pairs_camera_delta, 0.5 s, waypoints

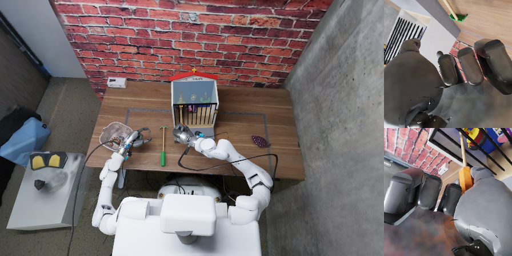R -62 -11 1320, -3 -62 78, 100 -1 3, 25, tips -19 -139 247, -17 -173 247, -3 -137 150, 18 -140 143, 34 -152 127. L -275 49 1450, 88 -2 48, -26 -86 43, 39, tips -48 142 238, -47 190 238, -19 146 142, 0 151 132, 19 159 122. Camera 1457, 2 -46 -89

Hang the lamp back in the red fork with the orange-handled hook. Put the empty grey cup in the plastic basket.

R: position x=-2 y=-32 z=+21 rotation rx=-0.7 ry=+0.4 rz=-0.1 grip=-25 index index_x=+0 index_y=+0 index_z=+0 middle middle_x=+0 middle_y=+0 middle_z=+0 | L: grip=-1 thumb thumb_x=+0 thumb_y=+0 thumb_z=+0 index index_x=+0 index_y=+0 index_z=+0 ring ring_x=+0 ring_y=+0 ring_z=+0
